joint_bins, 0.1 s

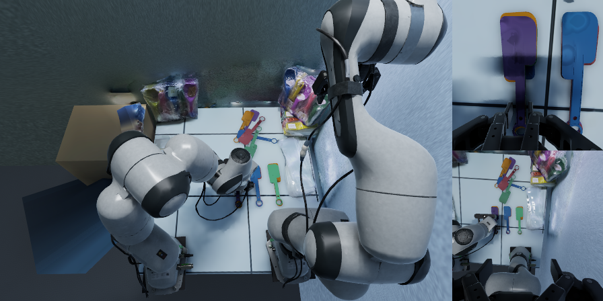R joints -5 -36 -4 -99 -2 63 -9, 271 -321 614, 0 0 -100, 0 -100 0, 90. L joints -40 7 -14 -155 1 160 -53, 235 -66 27, -2 0 -100, -2 -100 0, 28. Camera -171 4 1183, 48 -2 -88, -7 -100 -1

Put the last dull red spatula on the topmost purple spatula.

128 128 128 128 128 128 128 255 129 125 127 128 126 125 130 83
